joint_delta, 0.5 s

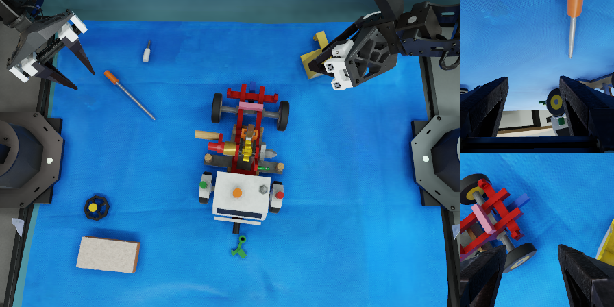R joints -23 -22 41 0 29 23, 143 -136 183, 26 60 -76, 73 -63 -25, 42. L joints 76 -8 49 -35 70 -34, 158 316 76, -37 -47 -80, 64 -75 15, 42. Camera -136 20 657, 23 -1 -97, 1 -100 1

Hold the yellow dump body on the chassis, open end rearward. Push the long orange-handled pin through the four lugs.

R444603349491736573507 L474571439544422309501
